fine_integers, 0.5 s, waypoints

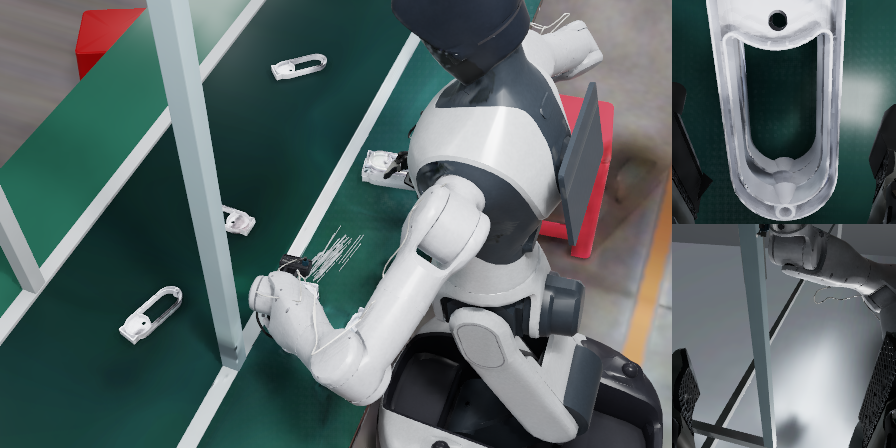R 189 -126 200, 26 96 -14, -97 26 0, 88. L 307 221 61, 5 -42 -91, -99 -13 0, 87. Camera -171 1147 1670, 24 -58 -78, -92 -38 0
18940,-12621,20039,-10967,14339,9592,8786,30727,22117,6068,21134,-18558,4647,8666

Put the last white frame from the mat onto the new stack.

18935,-12636,20047,-10974,14339,9597,8830,25254,20642,8529,20310,-19466,4436,8742
